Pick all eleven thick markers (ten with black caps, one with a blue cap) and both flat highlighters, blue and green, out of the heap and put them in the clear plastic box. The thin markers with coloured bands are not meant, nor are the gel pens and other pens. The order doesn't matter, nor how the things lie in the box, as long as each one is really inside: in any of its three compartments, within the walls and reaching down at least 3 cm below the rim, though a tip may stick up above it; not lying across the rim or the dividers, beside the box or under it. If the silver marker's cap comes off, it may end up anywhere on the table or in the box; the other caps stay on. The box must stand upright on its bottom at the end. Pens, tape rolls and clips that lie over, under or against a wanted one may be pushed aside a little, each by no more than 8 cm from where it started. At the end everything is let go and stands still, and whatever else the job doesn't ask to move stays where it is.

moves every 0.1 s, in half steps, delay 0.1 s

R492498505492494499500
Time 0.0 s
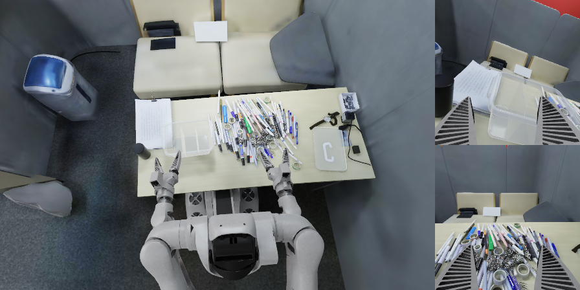C571 R569766339494537593600500506119e560725178 L436765331491536593593468521119e466723170

R481496511484490499500
R469486520480484497490
R462482525476480496490
R458478529474478496489e677682751
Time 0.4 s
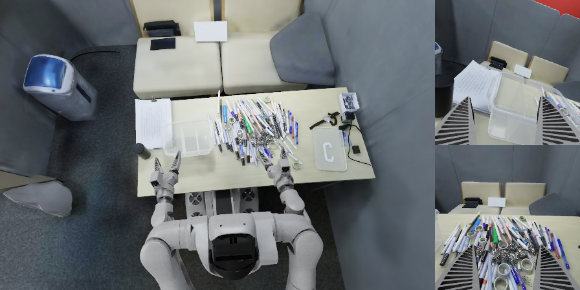C571 R565766341487549586599502514108e568737187 L436765331491536593593468521119e466723170

R454482527467472488494e755628816
R446476528461462479491e822534837
R448472527454454471494e863432853
R456466523448450462490e867344874
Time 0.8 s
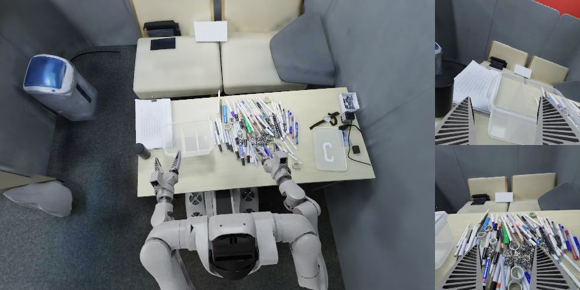C571 R556767345478555581597509521095e591747208 L436765331491536593593468521119e466723170

R470462526441450458494e836264890
R480460529437454452490e780196892
R490454535435458447493e708158887
R464460534439458448484e615230905
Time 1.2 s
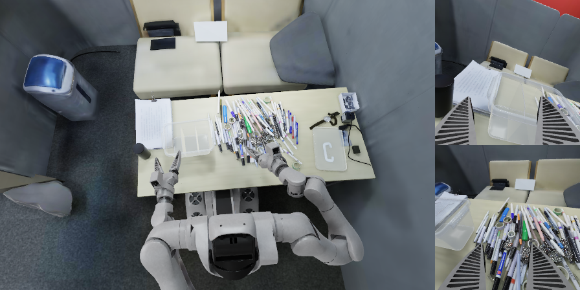C571 R541768345461568562589510544080e620738238 L436765331491536593593468521119e466723170

R527458550456484447488e567260807
R554464566460494443500e533264775
R583466574468506446500e523266722
R585484570475518452492e521288668
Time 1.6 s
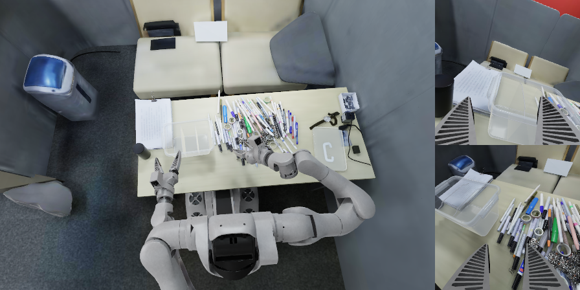C571 R525770343456578544579510560067e628725270 L436765331491536593593468521119e466723170

R584502566485530461492e520306624
R572518561492536467500e518324591
R556530554500542476491e513338569
R533544542507544484491e506342565
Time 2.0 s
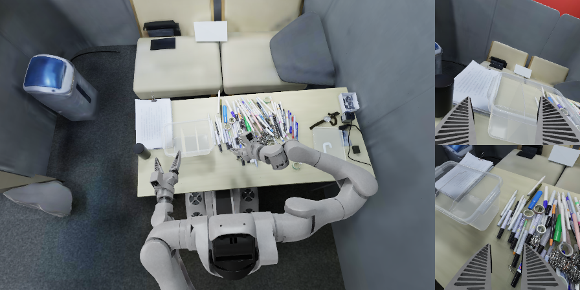C571 R523774345465585540581506559053e627713285 L436765331491536593593468521119e466723170

R516552537513544489500e491332578
R500564526517544493492e462304612
R493572520520544493492e415278657
R499582516524544494500e350256696
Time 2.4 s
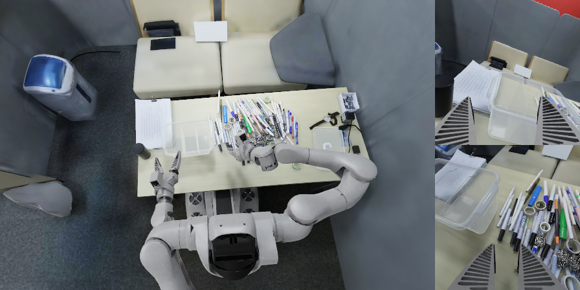C571 R513780345466584542586510551039e623704296 L436765331491536593593468521119e466723170

R519596521531544488492e275250719
R554600536535544480491e215262709
R588596558540542477500e193296676
R617572582542536473500e229322626
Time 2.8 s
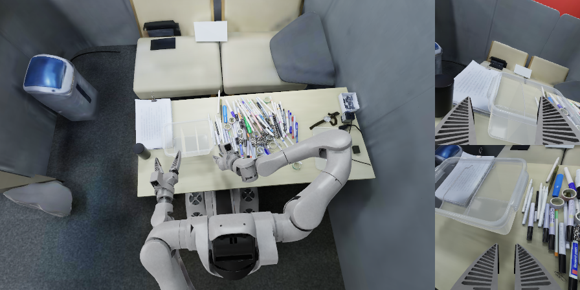C571 R497791334465584542590516541030e604691316 L436765331491536593593468521119e466723170

R624542599542528475500e274350581
R594520597539520481500e304404551
R545496573531510490500e360442525
R492498526514502499494
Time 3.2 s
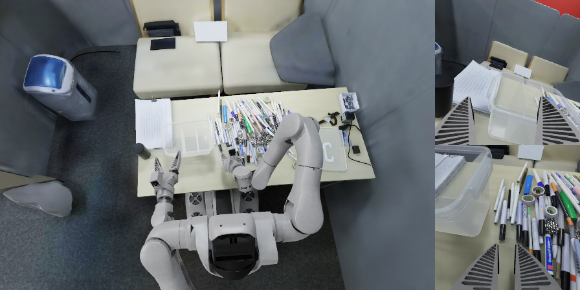C571 R511798346481577561595500530030e576676328 L436765331491536593593468521119e466723170

R482512501506502500494
R488518497e440516502
R488518495502502502500e442510500
R486512497
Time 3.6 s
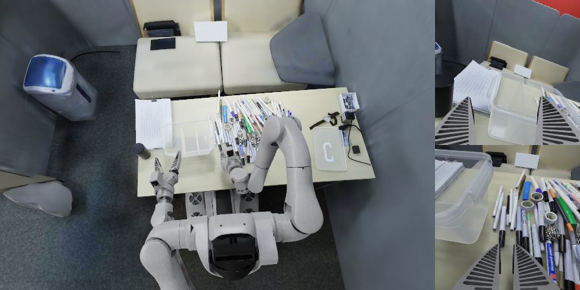C571 R508800346482575563596500528024e563677329 L436765331491536593593468521119e466723170

R490510495502502500500
R494510498e462510497
R492510495502504500500e460506495
R486506497
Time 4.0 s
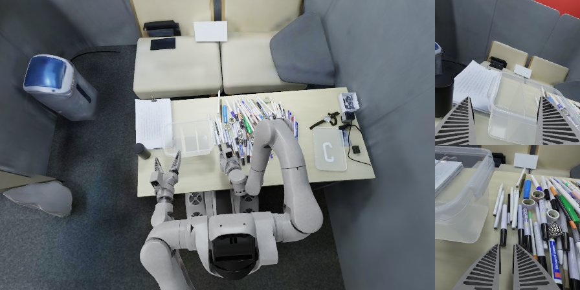C571 R507802346483574565596499527024e557679329 L436765331491536593593468521119e466723170

R490508497
R498504498
Re486498497
Re488496497
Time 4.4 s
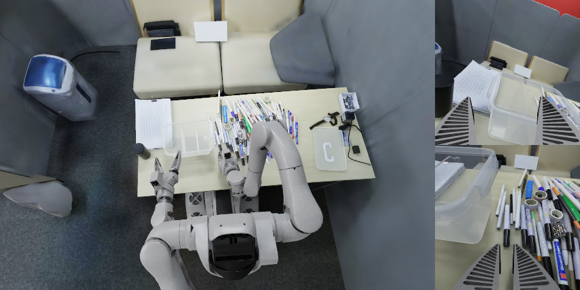C571 R507803345483574565597499526024e554680328 L436765331491536593593468521119e466723170

R494498500
R496498502
hold
hold
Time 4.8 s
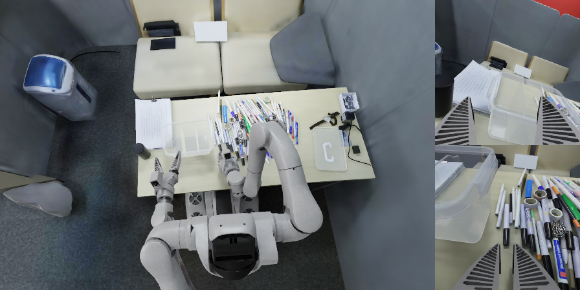C571 R506803345483574565596499526024e553681328 L436765331491536593593468521119e466723170

hold
R493516522504500502500
R485534543510502503500
R489542537508502501500
R490540523
R499534514
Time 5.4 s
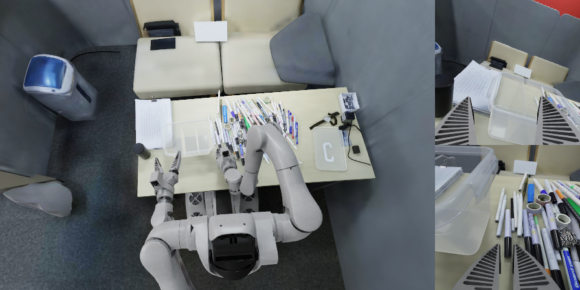C571 R502809353482570569597500526024e552686328 L436765331491536593593468521119e466723170

R505530508
R506524502
R506518500
R506512498500500500496
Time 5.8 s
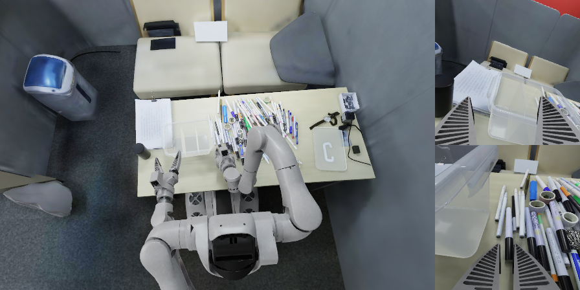C571 R502812355482570569597500526024e552689328 L436765331491536593593468521119e466723170

R506508498
R502504498
hold
hold
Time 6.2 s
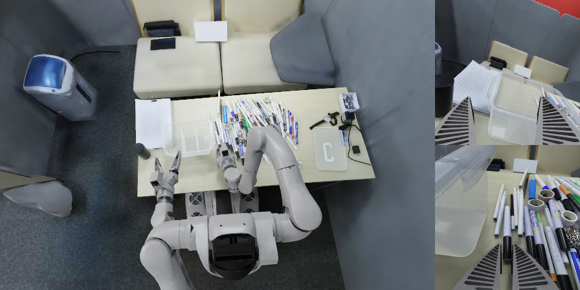C571 R503813355482570569597499525020e553690328 L436765331491536593593468521119e466723170

hold
R502502500500500500489
R500500500500500500489
hold
hold
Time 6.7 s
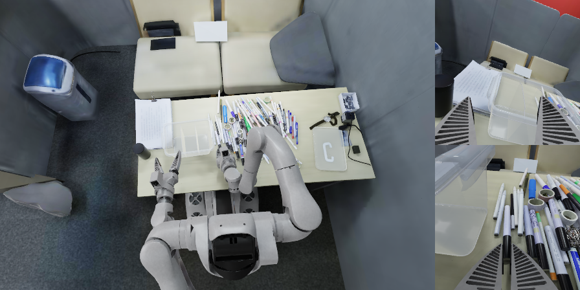C571 R503813355482570569597499525013e553689328 L436765331491536593593468521119e466723170

hold
R500482500500500500505
R500464500
R506436504
R516420507
R521420511
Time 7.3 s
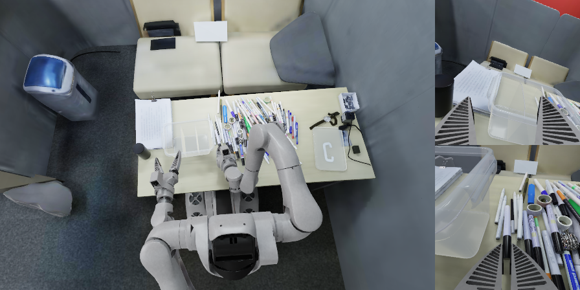C571 R504803354482571568597500526013e555681328 L436765331491536593593468521119e466723170

R523426512
R513456509
R504482506e498478496
Re492490497
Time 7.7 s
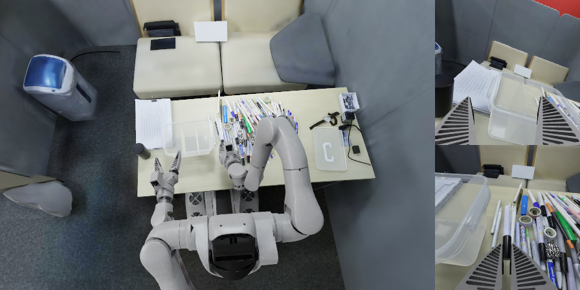C571 R507794356482570569597499525013e558672328 L436765331491536593593468521119e466723170

R498496498
R498498500
hold
hold
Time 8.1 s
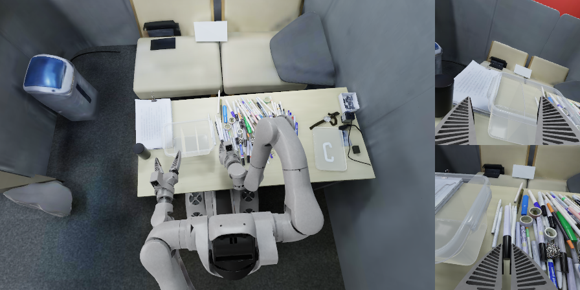C571 R507794355482570569597500526013e558671328 L436765331491536593593468521119e466723170

hold
hold
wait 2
R500472500496502500500
R502444500494506500500
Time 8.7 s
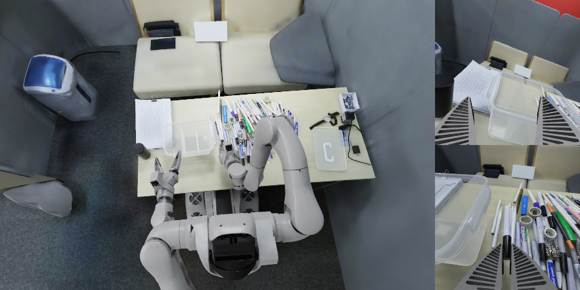C571 R506793355483571568597500525013e561667327 L436765331491536593593468521119e466723170

R502412506490508501500
R501394510486508501500
R487384509484506501500e595398452
R474384506484502501500e584418450
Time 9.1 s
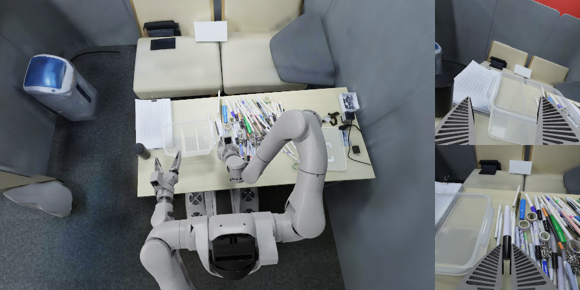C571 R505774354486578561598502520013e574654323 L436765331491536593593468521119e466723170

R444404492480494501500
R431426481476490498500
R431474483474490496500
R438514492472494496500e484556533
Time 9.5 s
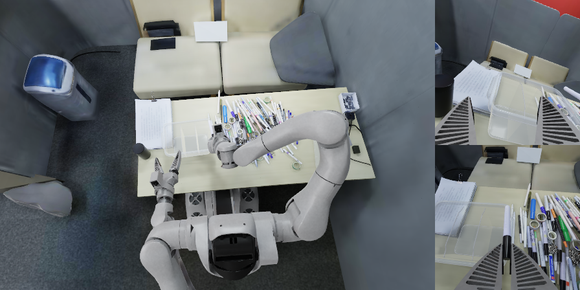C571 R491759351483587546597505525013e581648319 L436765331491536593593468521119e466723170

R455530491476496496500e485574539
R472554494474500494500
R476570502474502494500
R478574504474502494500
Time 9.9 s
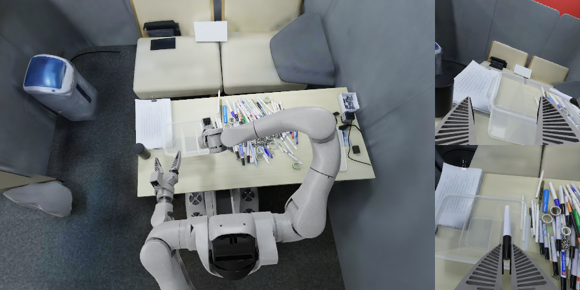C571 R483766352485594532597507525013e577660325 L436765331491536593593468521119e466723170

R484576503476502494500
R490580503476504494500
R494558498484502495500
R496552496486500497500
